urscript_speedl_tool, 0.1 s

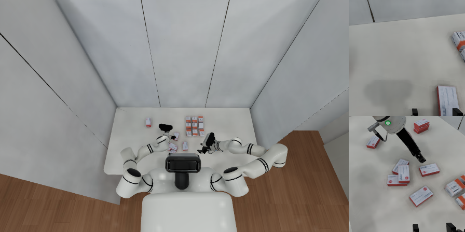R 160 1238 451, -48 84 25, 46 0 89, 48. L -65 1327 581, 10 86 50, 98 0 -19, 59. Camera 1396, -2 87 50, 100 2 0

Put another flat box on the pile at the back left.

speedl(in_tool([0.000, 0.000, 0.000, 0.00, 0.00, 0.00]), a=5) # right
rq_move(41) # right
speedl(in_tool([-0.039, 0.078, -0.007, -0.11, -0.03, 0.11]), a=5) # left
rq_move(1) # left
